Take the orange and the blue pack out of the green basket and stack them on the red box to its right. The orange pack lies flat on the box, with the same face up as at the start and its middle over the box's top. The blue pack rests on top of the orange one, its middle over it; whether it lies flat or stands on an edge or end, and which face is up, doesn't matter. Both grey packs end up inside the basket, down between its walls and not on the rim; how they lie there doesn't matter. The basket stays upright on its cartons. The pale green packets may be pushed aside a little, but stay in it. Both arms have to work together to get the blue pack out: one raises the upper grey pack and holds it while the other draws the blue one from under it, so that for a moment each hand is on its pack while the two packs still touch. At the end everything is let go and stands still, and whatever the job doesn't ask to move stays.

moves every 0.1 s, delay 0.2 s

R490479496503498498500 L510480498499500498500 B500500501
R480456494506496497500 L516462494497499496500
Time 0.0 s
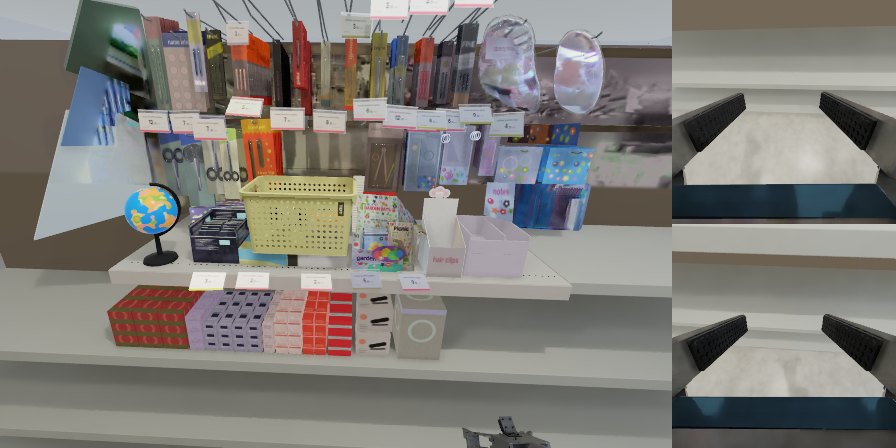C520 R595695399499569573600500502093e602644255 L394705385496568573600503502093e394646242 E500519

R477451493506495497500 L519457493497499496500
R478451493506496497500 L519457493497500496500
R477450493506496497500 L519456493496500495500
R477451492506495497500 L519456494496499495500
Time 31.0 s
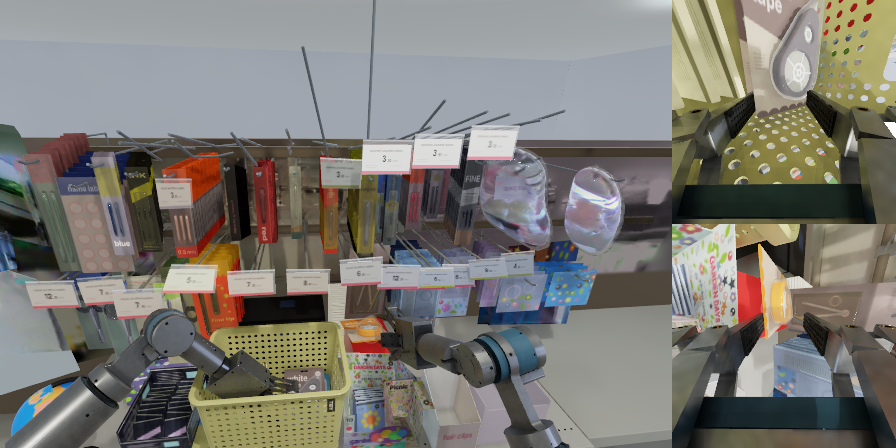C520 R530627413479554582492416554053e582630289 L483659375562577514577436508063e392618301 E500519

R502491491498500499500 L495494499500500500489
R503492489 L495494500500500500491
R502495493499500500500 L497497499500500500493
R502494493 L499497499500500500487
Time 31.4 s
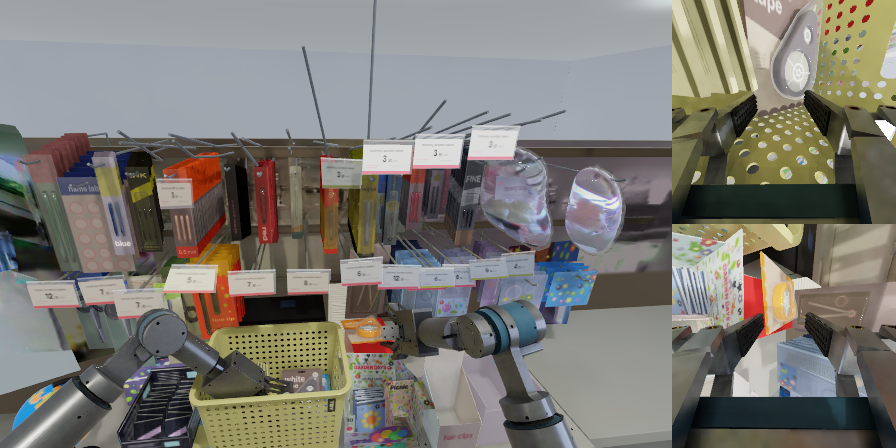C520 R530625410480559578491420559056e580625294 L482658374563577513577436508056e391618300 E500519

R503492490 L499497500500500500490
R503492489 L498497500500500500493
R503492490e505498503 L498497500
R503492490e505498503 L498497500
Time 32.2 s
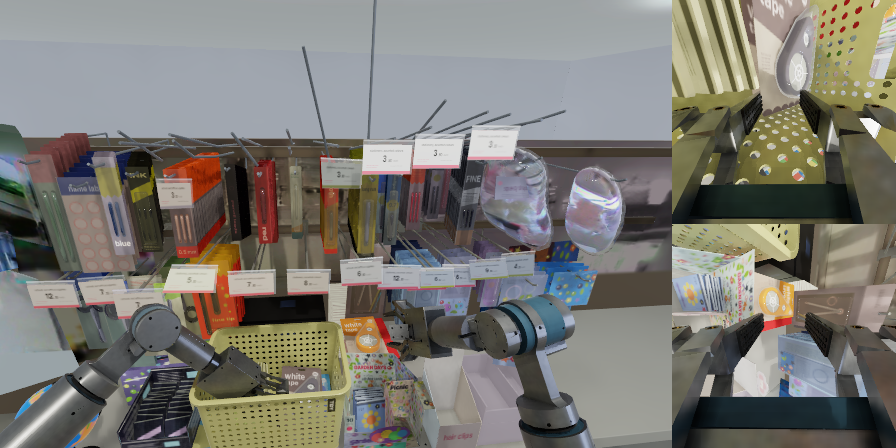C520 R532618401480560578491420559056e580625294 L480655374562577513577437508047e390617301 E500519

R498496496495510511500 L497487500
R497497497498507507500 L498492500500500500492
R498498497497507506500 L500492500500500500488e505499502
R498497496495510511500 L502488500500500500490e506497504
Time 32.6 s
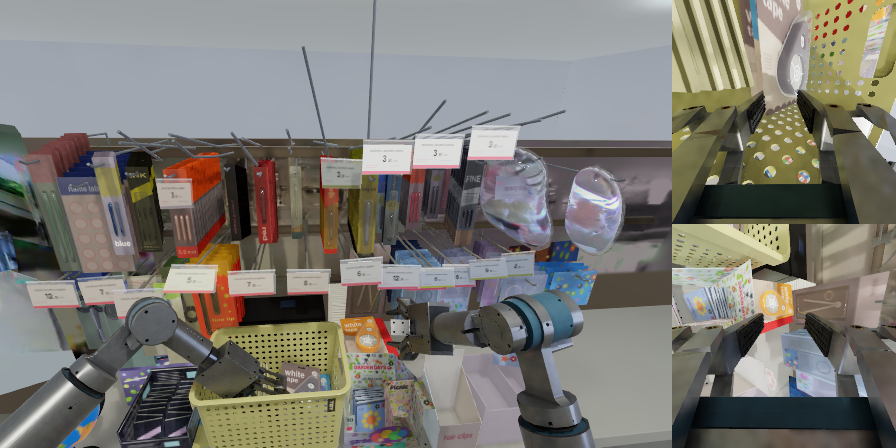C520 R532616400481561577504422562056e577624295 L480652374562577513577437507039e390616302 E500519

R498497497497506507500e498496503 L501491500500500500492
R498497498498506506496e500495505 L502491500500500500488
R498497497496510510500 L503488500500500500490
R498498497497507507500 L502491501500500500493
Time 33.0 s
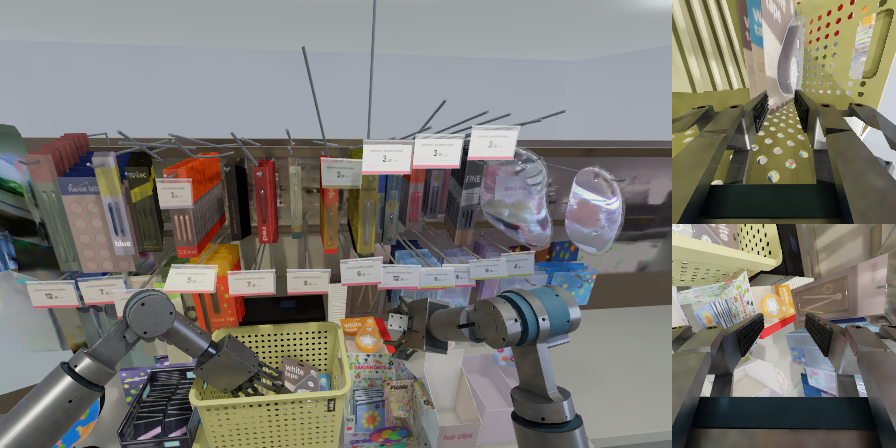C520 R532615398483563576522427565055e573622295 L480648374562577513577437508030e391615303 E500519

R497497497497507507500 L502492501500500500472
R497496496495511511500e495492505 L503489500500500500474
R497496496495511511500e497492507 L506490499500498506478
R498496497496510510500 L509493498500496513482
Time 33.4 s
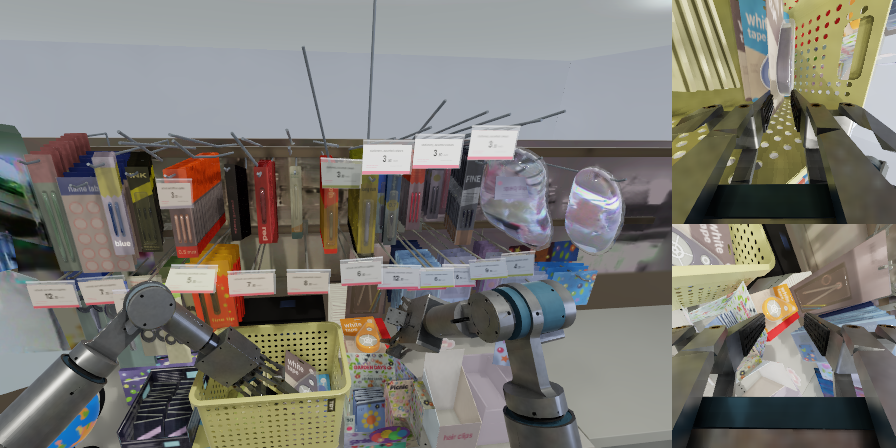C520 R531614397484565575538434565053e570621295 L481644374563577513577436508020e392613305 E500519

R498497497497507507500 L508495498501497510482
R498497497497507507495 L508495500500498509482
R498497497496509509495e500494506 L510496501498497512490
R497497497497507507500e505494507 L509496501499498510490
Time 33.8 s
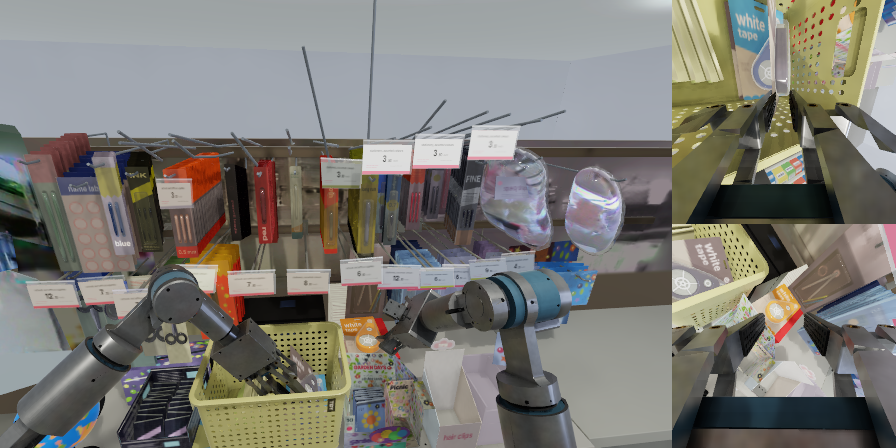C520 R530613395485567573557446562051e567618297 L485642374549586516585449513018e400606310 E500519

R499497498498507506500 L510496502500498509490
R498497497497508508500 L512497502499497511490
R498497497497507508500 L512496501498498510490
R498497497497508508500e501494506 L512496502498498510490
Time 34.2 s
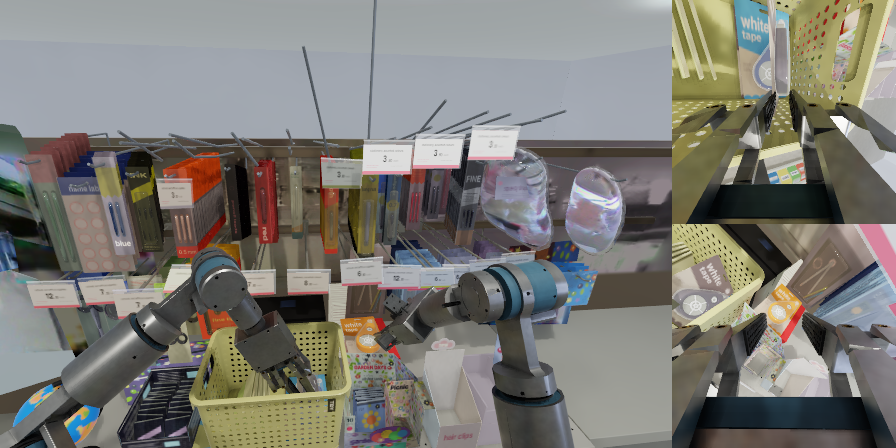C520 R529612394486569571571457556048e566616299 L489641374533593515592464518018e410596316 E500519

R497497496496509509500e503493507 L513497502498497512490
R499497497497507507500 L511497502498497511490e528463507
R498497497496509509495 L510498502498499510490e529462504
R497497496495511512495 L509499503498500511490
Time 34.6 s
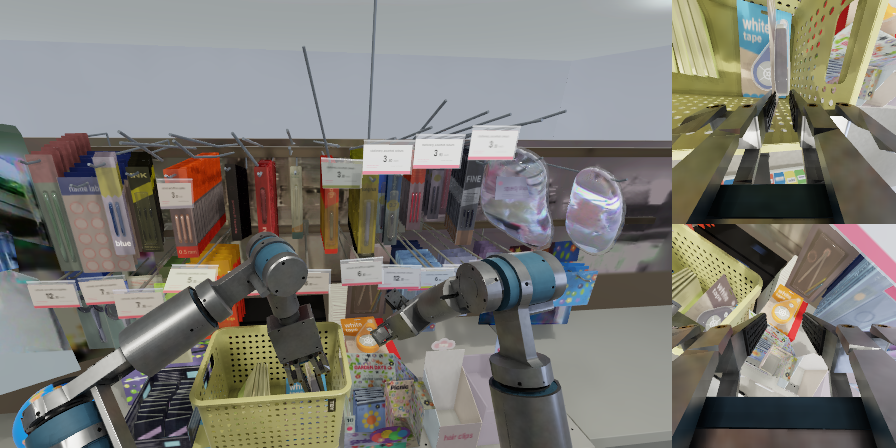C520 R528611393486571569582469549048e565613300 L494640375517598513596481522018e424583319 E500519

R496496495495511512495e499492505 L504498501499500507539
R496496495495512512500e502492507 L500496499500500502539
R498495496495512511500 L496495499500500500532
R497496496495512511500 L496492499500500500512
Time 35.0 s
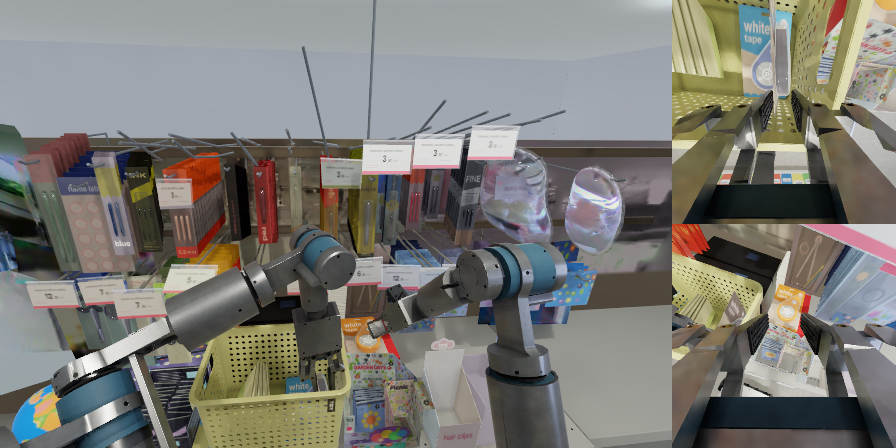C520 R527609391484573567592487536043e562611300 L496640375507599511597491523034e433573319 E500519

R498497498497506507500 L497489499500500498500
Re511499507 L498486499500500496500
Re514499508 L497486499501500496500
L497487499501500497500
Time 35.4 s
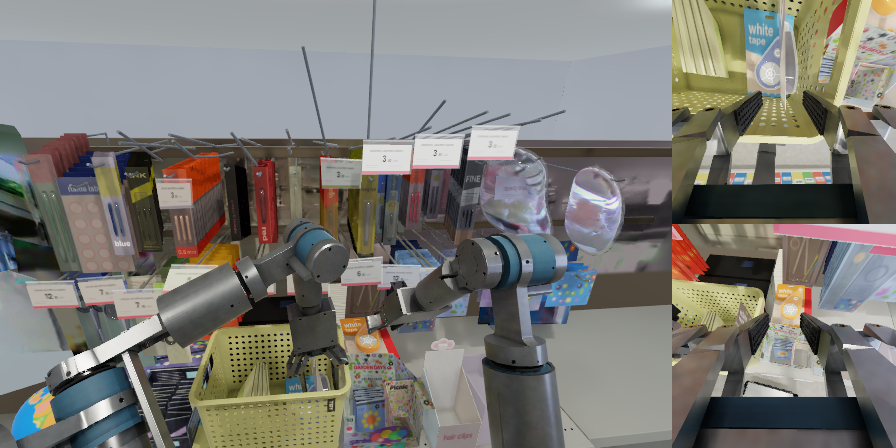C520 R525608390483575564597501525042e561609301 L494636375509599511597489523055e430574320 E500519

L498487498500500497500
L498492499
Re510499505 L496495500500501496509
Re511499506 L494493500501503493509
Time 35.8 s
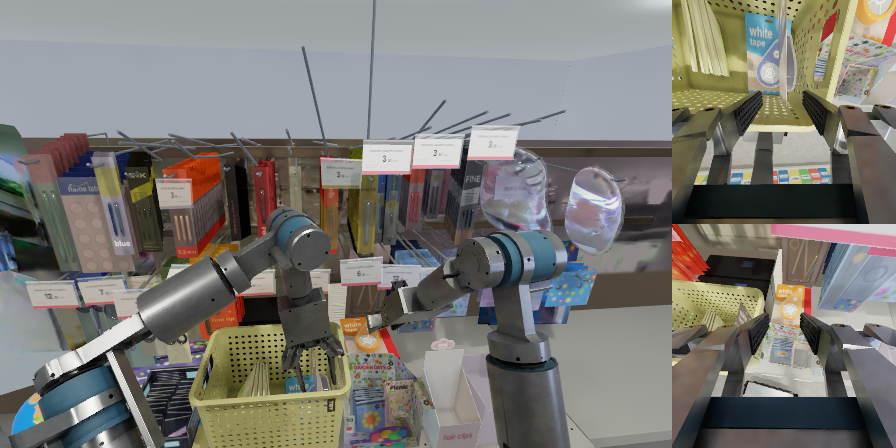C520 R526608390483575565597500525042e563608303 L493632374513598511596485523055e426575321 E500519

L493493500501503493506e474510503
L494495500501502494500e478506502
L495495500501502494506
L496495500500502495506
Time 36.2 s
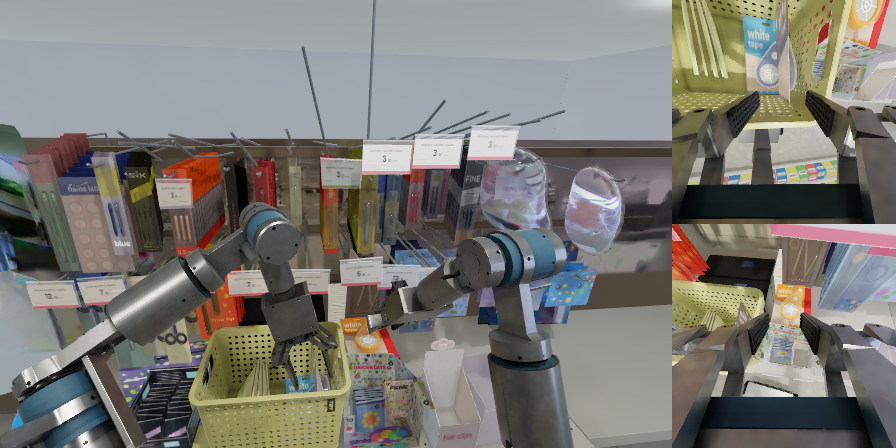C520 R526608390483575564597501525042e565608304 L491629374523596512595475519062e417578321 E500519

L496496500500502496505
L496496500501502496500
Re508499504 L496496500500501496500
Re508499504 L497497500500501496500
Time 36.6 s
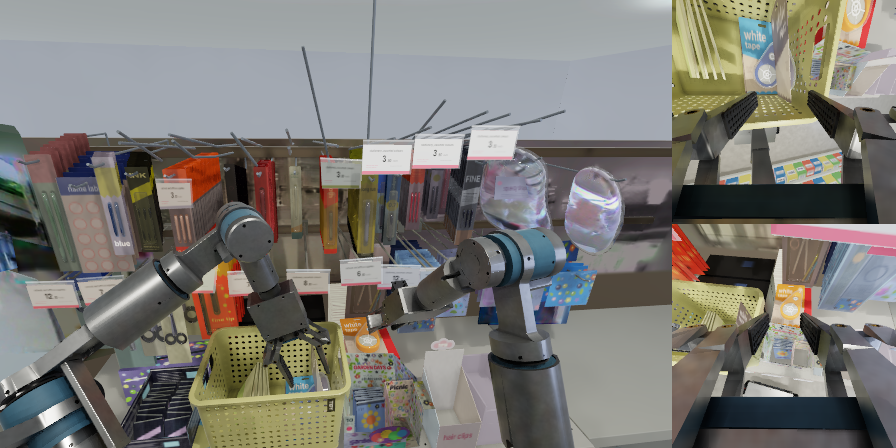C520 R526608390483575564597501525042e566608305 L489627374530595512594468515068e412581321 E500519

L498497500501501497500
L498498500500501498506
L498497500500501497506
L497497500500501497505
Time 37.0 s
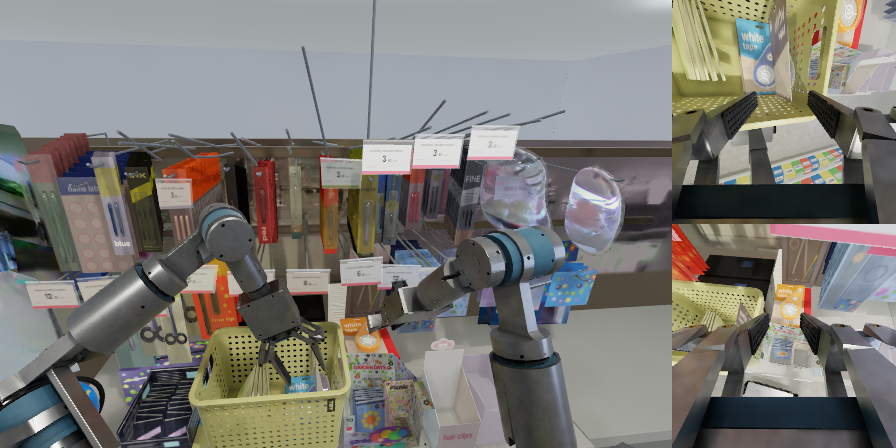C520 R526608390483575564597501525042e567608305 L488626374535593512592464514069e408584321 E500519

L497497499500501497500
L497496500501501497500
L497497500501502497500
L497497500500501497500
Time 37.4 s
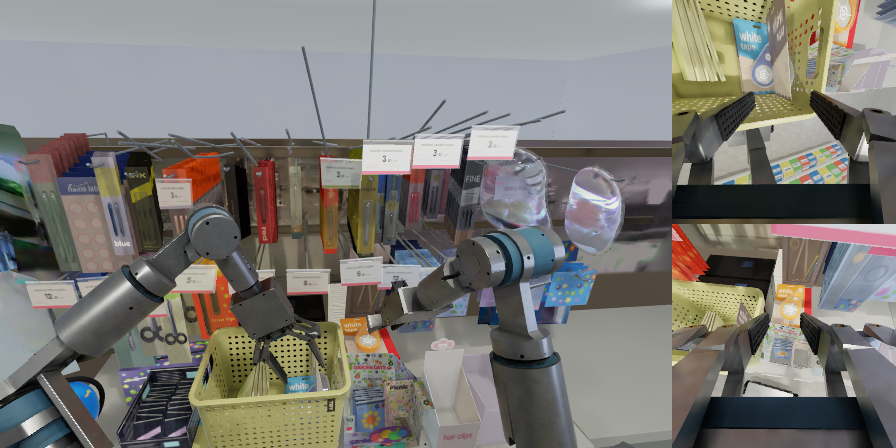C520 R526608390483575564597501525042e567608305 L487624374539591512591459512073e405585320 E500519

L497497500500501497500
L498497500500501497500e499508497
L499498500e502507497
hold
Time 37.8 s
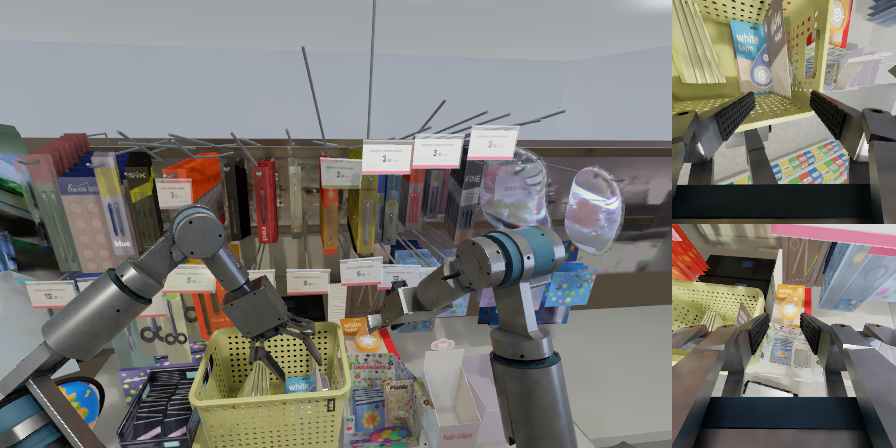C520 R526608390483575564597501525042e567608305 L486623374544589511589455510073e403587320 E500519

hold
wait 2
R494502500 L499505500
R489505500 L498511500
R488506500499500499500 L498513500
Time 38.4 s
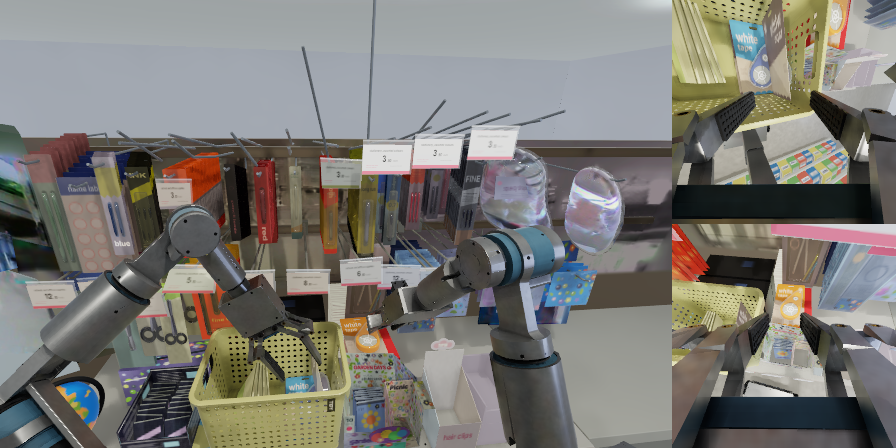C520 R525609390483575564597501525042e567608305 L486624374544589511588455510073e403589319 E500519

R488506501 L498513500
R487505501 L498513500
R487506500499501500500 L498513500
R487506500 L499513500
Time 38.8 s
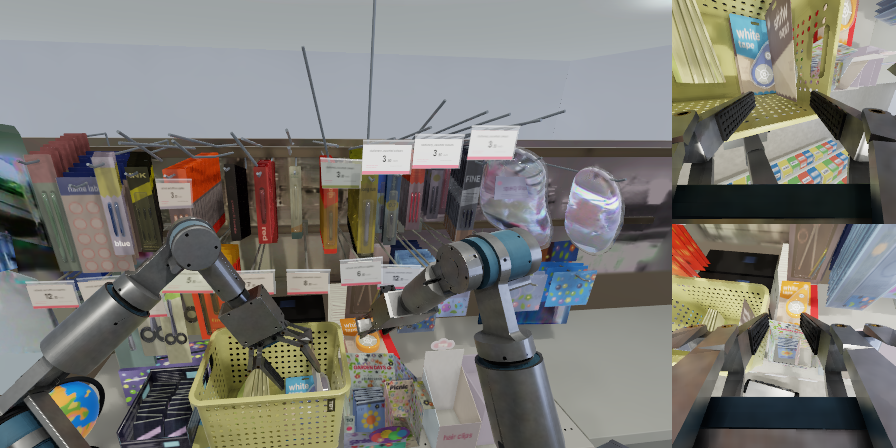C520 R520611390484576563597500525042e565608304 L485629374545589511588454510073e402592318 E500519

R489504500e500496503 L499511500
R489504500499500500500e501495504 L498511500
R489505501 L498512500
R488506501499500499500 L499512500
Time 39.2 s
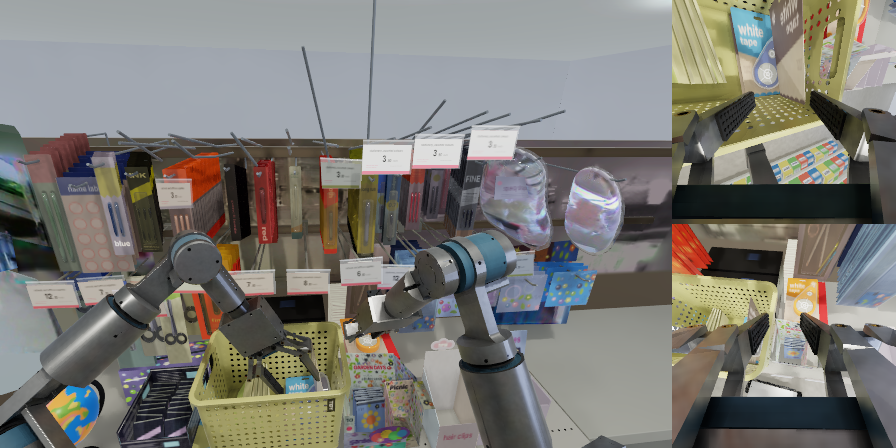C520 R515614390485576563597500523042e563607304 L485634374545589511588454510073e401596316 E500519

R487506500 L499512500
R487505500499500500500 L498513500
R488505501 L498513500
R488505501 L498512501
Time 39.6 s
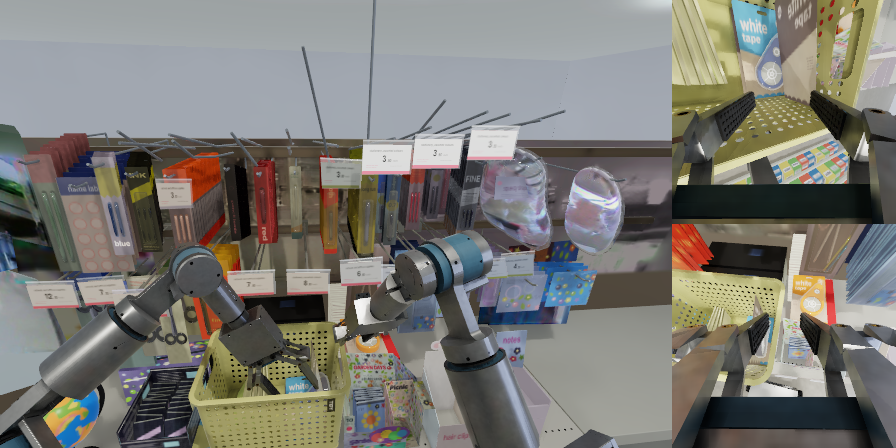C520 R510617390485578561597500524042e561606304 L484639374545589511588454510073e400599315 E500519

R489504500499500500500 L499511500
R490504500e499494504 L499510500
R490504500e500494504 L498509500
R491503500499500499500 L499508500
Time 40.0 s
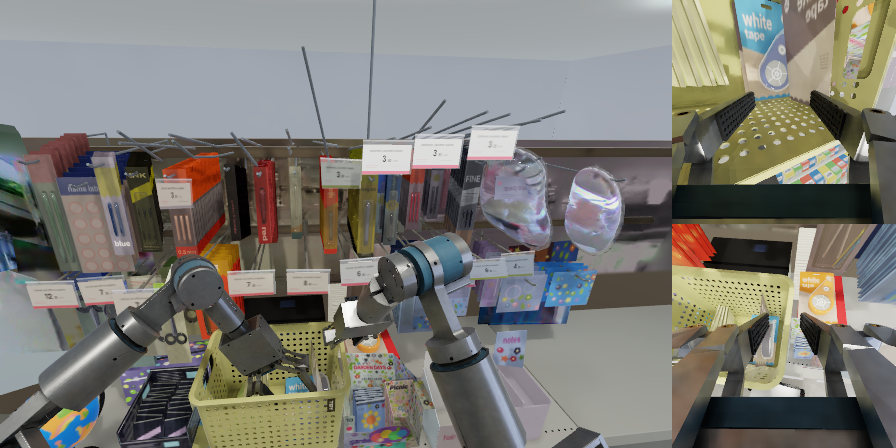C520 R505619390485578560597501523042e558605303 L484644374545589511588454510073e399602313 E500519

R493503501 L499508500e504505497
R493502501 L499507500
R494502500 L499506500
R494502500 L499505500
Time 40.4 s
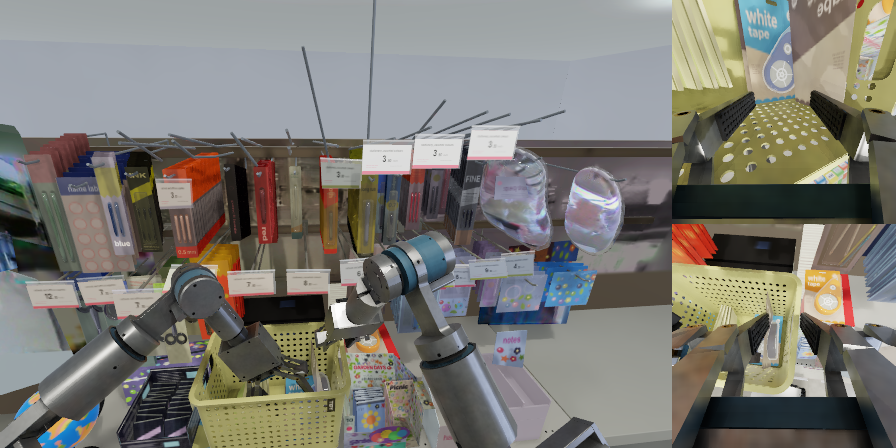C520 R501621390486579559597500523042e558604304 L483649374544589511589455510073e399604312 E500519

R495502500 L500504500
R496502500 L500504500
R496501500499500500500 L499504500500500501500
R496501500e500494504 L499503500
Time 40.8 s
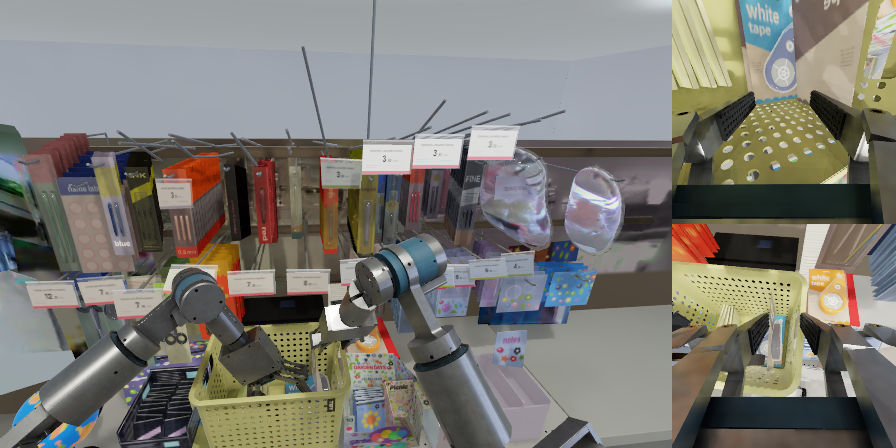C520 R499622390486579559597500523042e557603304 L483651374545589511588454510073e399605311 E500519

R496501500 L500503500
R496501500 L500503501
R496501500 L499503501
R496501501 L499503500
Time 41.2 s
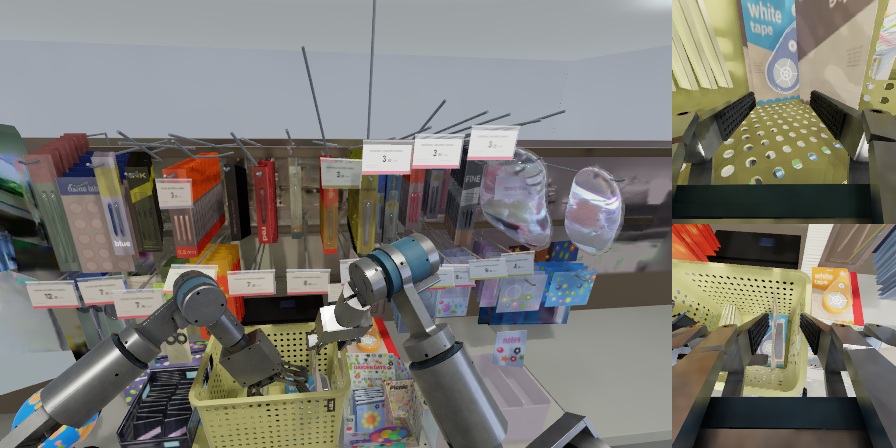C520 R498623390486580559597500523042e556603304 L483652374544589511589455510073e399606311 E500519

R496501500 L500504500
R497501500499500500500 L500504500
R496501501 L499503500
R496501500 L499503500
